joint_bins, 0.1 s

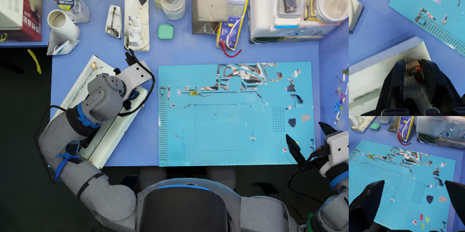R joints 21 -35 -69 -47 22 74 78, 162 -275 195, 76 33 -57, 35 -93 -7, 82. L joints -67 63 -47 -20 -33 90 -49, 277 143 116, 16 -21 -96, -84 -54 -2, 22. Camera 146 8 847, 8 4 -100, 0 -100 -4

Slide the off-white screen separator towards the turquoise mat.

128 128 128 128 128 128 128 255 129 125 131 123 119 131 136 0
